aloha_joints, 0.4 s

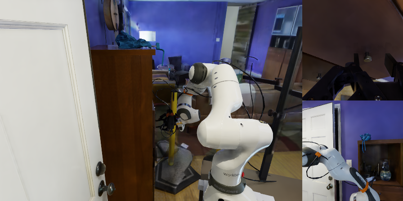R joints -75 49 12 -103 102 134 -23, 559 443 -579, 11 90 -42, 64 26 72, 45. Camera -618 113 102, 88 29 -37, 31 -95 0
[-1.302, 0.851, 0.212, -1.801, 1.773, 2.333, -0.410, 0.53]

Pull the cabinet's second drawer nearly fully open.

[-1.265, 0.930, 0.210, -1.699, 1.780, 2.374, -0.392, 0.06]
